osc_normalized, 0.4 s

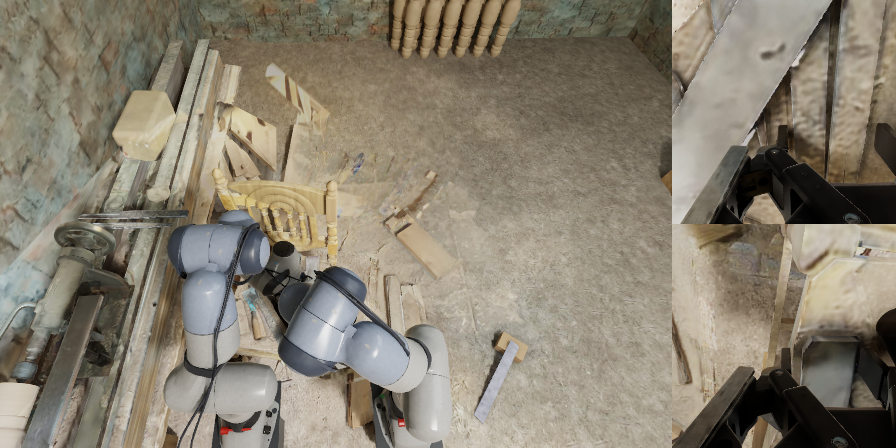R 262 49 21, 21 1 -98, 2 100 1, 56. L 406 129 8, -4 2 -100, -56 83 4, 68. Camera -175 -18 1357, 56 -2 -83, -4 -100 0

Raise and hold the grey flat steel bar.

[-0.001, 0.000, -0.002, 0.000, 0.000, 0.000, -0.28, 0.001, 0.004, -0.004, 0.000, 0.000, 0.000, -0.55]
